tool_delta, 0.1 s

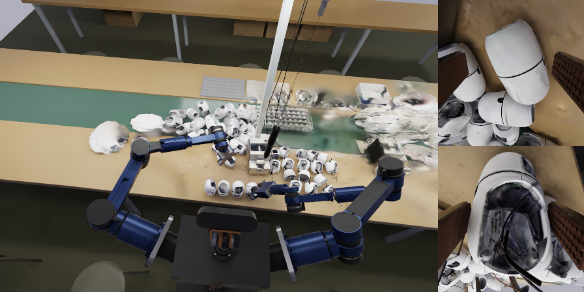R 222 1210 509, -35 87 35, -70 0 -71, 68. L 94 1195 700, 18 93 33, -80 33 -50, 73. Camera 1285, 2 83 55, 100 -3 0

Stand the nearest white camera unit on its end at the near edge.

R500500500500500500507 L499502511499499482502
